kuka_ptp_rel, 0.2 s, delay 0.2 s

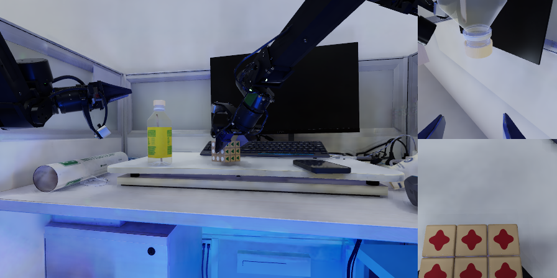R joints 18 136 118 -27 -12 -13, 586 -72 100, 55 40 -73, 58 -81 -1, 56. L joints 6 128 82 77 64 155, 543 188 247, 47 -86 20, 88 48 -1, 46. Camera -27 -11 145, 100 -2 -3, -2 -100 -1

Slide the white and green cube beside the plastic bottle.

R: PTP_REL {A1 2.39, A2 1.36, A3 1.90, A4 -0.25, A5 3.67, A6 3.30}
R: GRIP(45.4)
L: GRIP(46.7)
